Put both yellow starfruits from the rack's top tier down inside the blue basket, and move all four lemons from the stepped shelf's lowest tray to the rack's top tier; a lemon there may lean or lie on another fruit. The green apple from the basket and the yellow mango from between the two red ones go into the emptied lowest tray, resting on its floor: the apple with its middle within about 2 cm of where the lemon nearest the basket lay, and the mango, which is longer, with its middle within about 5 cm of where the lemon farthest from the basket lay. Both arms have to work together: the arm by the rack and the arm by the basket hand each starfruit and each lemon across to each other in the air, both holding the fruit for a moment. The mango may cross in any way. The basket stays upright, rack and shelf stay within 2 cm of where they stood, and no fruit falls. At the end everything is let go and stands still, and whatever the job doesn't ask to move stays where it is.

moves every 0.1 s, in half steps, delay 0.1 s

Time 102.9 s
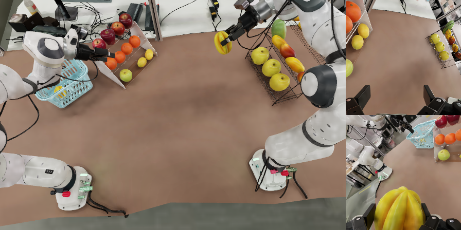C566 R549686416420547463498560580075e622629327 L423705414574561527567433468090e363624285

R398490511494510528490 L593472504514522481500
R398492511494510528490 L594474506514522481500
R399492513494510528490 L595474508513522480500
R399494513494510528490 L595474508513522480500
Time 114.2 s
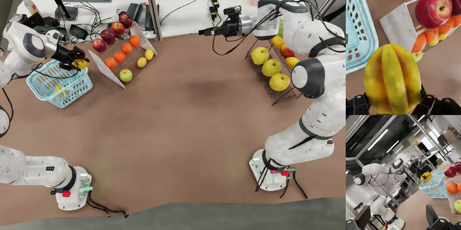C566 R529682429403497478481566573090e620634339 L376726418543589517578454543072e359626294

R499500506 L404552524483466525490
R499500506 L402552525483466525490
R499498506 L409548528485466524490
R499498506 L406548532485466524490
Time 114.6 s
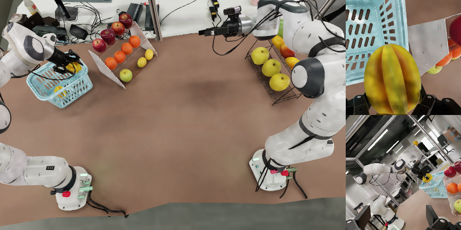C566 R529683429403497478481566573090e620634339 L364733417532594514575467558072e358627297

R498498504 L406550534485464524490
L414546536486468523490
L417554537486468523490
L419562537487468525490
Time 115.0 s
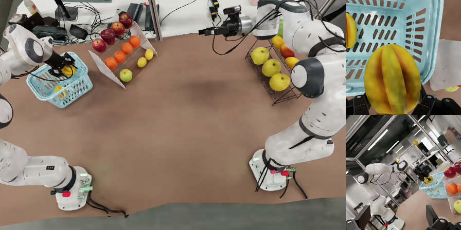C566 R529683430403497478481566573090e620635339 L352740416521597509568479571072e357628302

L432556539490474521490
L438566540491476520490
L442574540491476520490
L451562539495480518490
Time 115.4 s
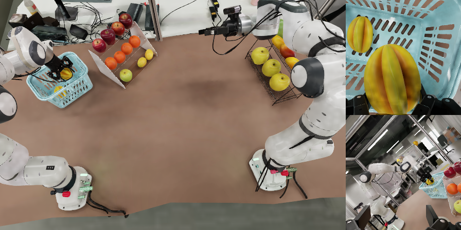C566 R529683430403497478481566573090e620635339 L344749416513599504560489579072e356630308

L463572538496482517490
L472580537498486516490
L478576536500488514490
L487576535500492512490
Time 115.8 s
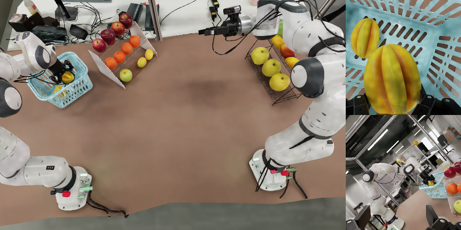C566 R529683430403497478481566573090e620635339 L341759416508600501554494584072e356633314

L494568535502494511490
L497558533503496508490
L500548533503496508490
L499538532504496507490
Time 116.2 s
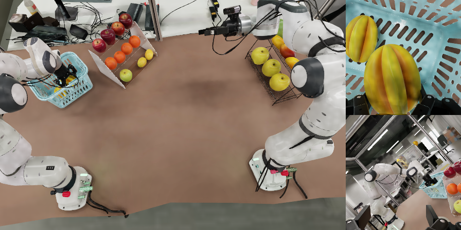C566 R529683430403497478481566573090e620635339 L341769417506600500553497585072e356637319

L500532533504496507490
L499528532504496507490
L501526531503496505490
L501520531503496505490
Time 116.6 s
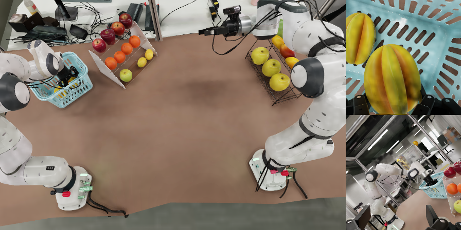C566 R529683430403497478481566573090e620635339 L341773417506600500553497585072e356638322

L501520531505496504490
L502522532505496504490
L502520532505498504490
L502516532505496504490
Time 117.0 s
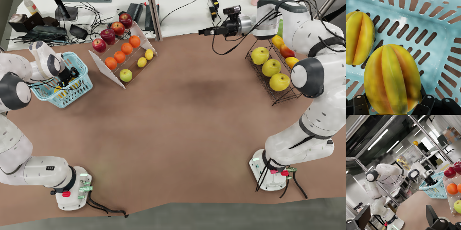C566 R529683430403497478481566573090e620635339 L341775417505600499553498585072e356639323

L501512531505496504490
L501508531505496504490
L501506531505496504490
L501506531505496504490
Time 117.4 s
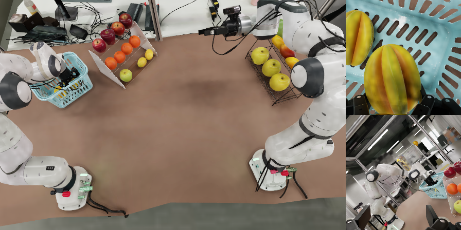C566 R529683430403497478481566573090e620635339 L341776417505600500553498585072e356640323

L501506528
L500506522
L497506514
L494502506
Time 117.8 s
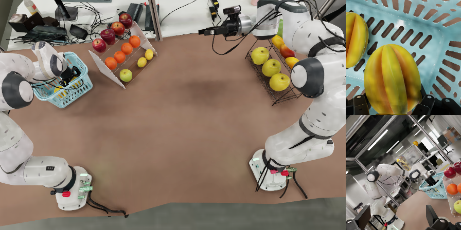C566 R529682430403497478481566573090e620635339 L342777420504600502552496586072e357641325

L496500500
L496498498
L497496495
L497496495
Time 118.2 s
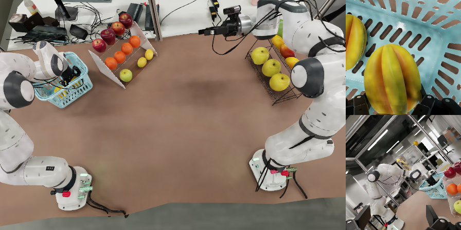C566 R529682430403497478481566573090e620635339 L342777421503600502552497586072e357641326

L497496495
L497496495
L497496495
L497496495
L500496496
L500496496
L500496496
L500496496
L501498494
L501498494
L501498494
L501500494
L501500494
L501500494
hold
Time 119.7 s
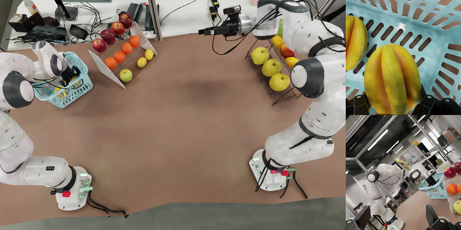C566 R529683430403497478481566573090e620635339 L341777421503600502552497586072e357641325

hold
hold
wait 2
L497502502499508503490
L493502504500514504490
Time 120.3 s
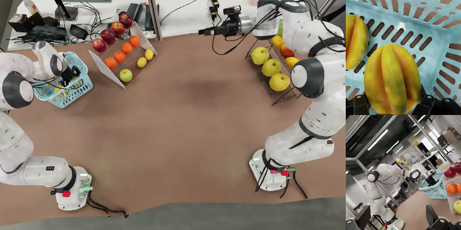C566 R529683430403497478481566573090e620635339 L341777421503600502552497585072e357641325

L491504508503524508490
L488504510502530511490
L484506515504534514490
L484506520506536513490
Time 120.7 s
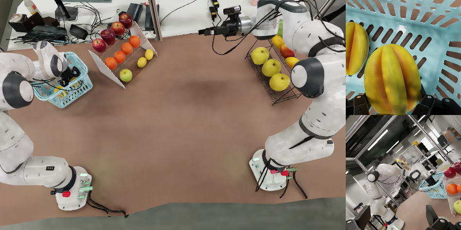C566 R529683430403497478481566573090e620635339 L339777420499600501560500580072e357641325

L485510521507536515490
L487514520506536513490
L490526518505530511490
L492534517505524508490
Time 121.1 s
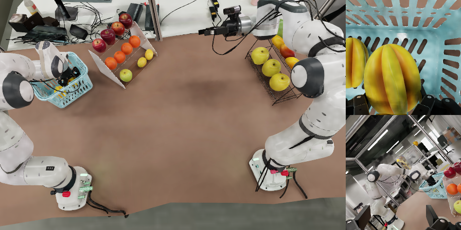C566 R529683430403497478481566573090e620635339 L337777421493600503572503569072e357641325

L494548516504516507490
L495554515505510504490
L498548516504506502490
L498546516503506501490
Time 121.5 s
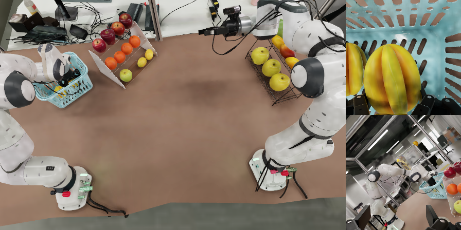C566 R529683430403497478481566573090e620635339 L336780421491600504576504565072e357642327

L499540517
L499536517
L499536520
L499536520
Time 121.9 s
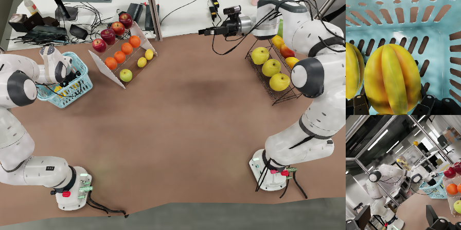C566 R529683430403497478481566573090e620635339 L336784421491600504577504564072e357644329

L499532520
L500532522
L500532522
L500528522
